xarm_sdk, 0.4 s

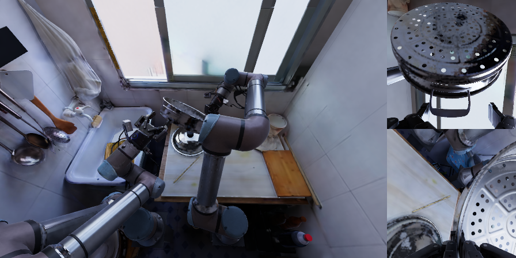R 542 -118 267, -55 56 -62, -19 64 75, 6. L 376 102 473, 77 -61 18, 62 78 0, 88. Camera -88 -40 945, 63 0 -77, -2 -100 -1
right.set_servo_cartesian([541.8, -118.1, 267.3, 129.6, -14.2, -147.3])
right.set_gripper_position(59)
left.set_servo_cartesian([376.4, 101.8, 472.6, 1.5, 79.7, -37.0])
left.set_gripper_position(850)

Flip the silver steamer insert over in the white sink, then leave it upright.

right.set_servo_cartesian([541.8, -118.1, 267.0, 129.6, -14.2, -147.3])
right.set_gripper_position(0)
left.set_servo_cartesian([375.6, 83.1, 481.9, 7.8, 71.4, -32.3])
